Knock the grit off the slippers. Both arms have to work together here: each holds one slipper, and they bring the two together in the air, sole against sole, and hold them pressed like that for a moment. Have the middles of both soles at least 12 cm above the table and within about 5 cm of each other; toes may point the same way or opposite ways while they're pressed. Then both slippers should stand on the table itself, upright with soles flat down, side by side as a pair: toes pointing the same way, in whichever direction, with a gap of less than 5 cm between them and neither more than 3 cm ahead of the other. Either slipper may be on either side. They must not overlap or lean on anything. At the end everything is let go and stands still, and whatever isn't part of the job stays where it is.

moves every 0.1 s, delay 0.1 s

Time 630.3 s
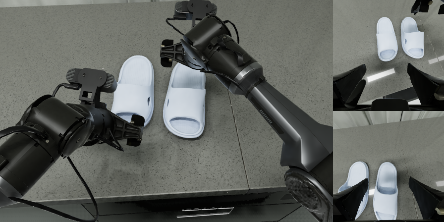C559 R520634364500583556600503496099 L477635323514585551598497479099

L501501498
L501501499
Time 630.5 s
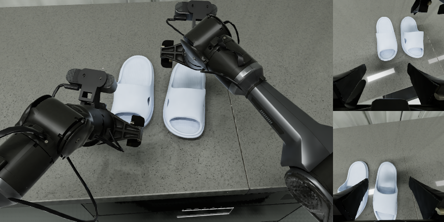C559 R520634364500583555600502496099 L478635322514585551598497479099

L501501499
L501502499
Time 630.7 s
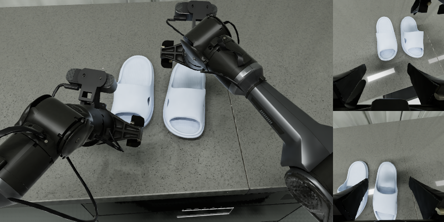C559 R520634364500583555600502496099 L478634322514585551598497478099

L501502499
L501502500
